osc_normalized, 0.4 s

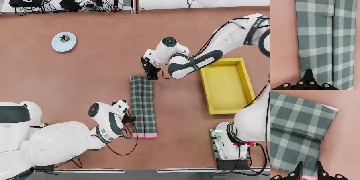R 379 -77 35, -8 23 -97, 95 30 0, 29. L 79 35 27, 1 -48 -88, 2 -88 48, 0. Camera -97 5 1028, 36 1 -93, -1 -100 -2

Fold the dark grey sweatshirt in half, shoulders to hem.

[-0.002, -0.004, -0.001, 0.000, 0.004, 0.011, 1.00, -0.004, 0.001, 0.003, 0.000, 0.000, 0.000, 0.98]
